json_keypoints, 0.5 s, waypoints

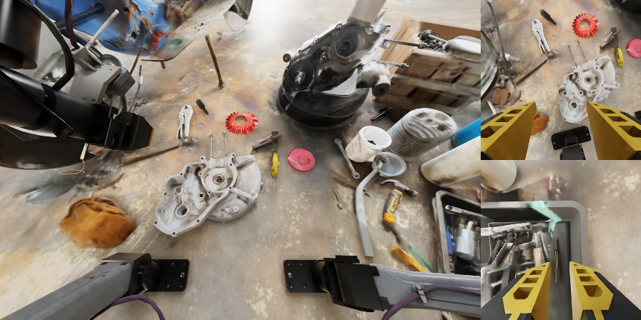R 54 -760 72, 41 -24 -88, -46 -89 2, 22. L 259 207 293, 45 -12 -89, -26 -97 0, 67. Camera 53 -19 531, 51 1 -86, 0 -100 -1
{"right": {"points": [4.7, -731.5, 177.6, 63.6, -741.1, 71.4, 44.0, -778.6, 72.4]}, "left": {"points": [205.4, 221.7, 399.0, 247.9, 164.8, 292.9, 270.5, 248.9, 292.5]}}

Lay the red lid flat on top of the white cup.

{"right": {"points": [86.8, -565.0, 232.0, 140.5, -558.4, 122.7, 127.7, -599.6, 122.5]}, "left": {"points": [205.4, 221.7, 398.9, 247.8, 164.5, 292.8, 270.5, 249.0, 292.4]}}
